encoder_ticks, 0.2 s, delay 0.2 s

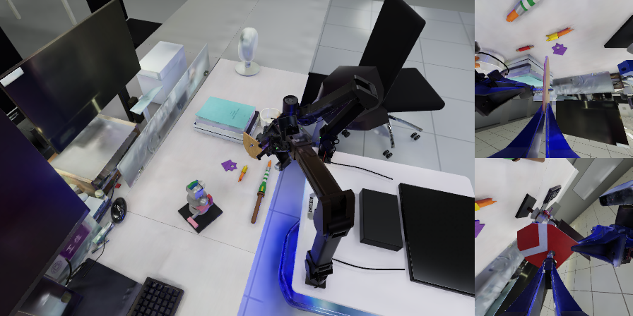R joints 8 66 23 40 -53 -132, 290 -128 199, 49 87 -8, -50 35 79, 10. L joints -61 94 87 -38 -24 160, 285 -57 236, 62 -38 -69, 51 86 -1, 4. Camera 201 627 1023, 16 -60 -79, -97 -26 0
2141,2802,2307,2505,1444,548,10,1353,3115,3037,1612,1779,3871,4

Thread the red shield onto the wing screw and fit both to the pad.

2140,2830,2312,2576,1413,1124,0,1353,3115,3038,1612,1779,3871,0
